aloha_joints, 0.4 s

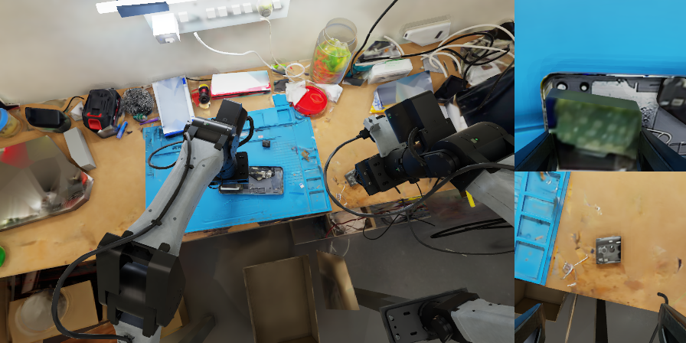R joints 13 90 74 -59 0 0, 325 -237 137, 24 6 -97, 22 -97 0, 76. L joints -30 137 118 -69 3 -21, 407 70 31, 0 -5 -100, -16 -99 5, 53. Camera 185 49 712, 31 -7 -95, -21 -98 0
[-0.522, 2.398, 2.063, -1.205, 0.045, -0.359, 0.54, 0.222, 1.578, 1.292, -1.037, 0.002, -0.002, 0.77]

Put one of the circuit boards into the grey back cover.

[-0.524, 2.404, 2.056, -1.199, 0.042, -0.359, 0.47, 0.222, 1.578, 1.292, -1.037, 0.002, -0.002, 0.77]
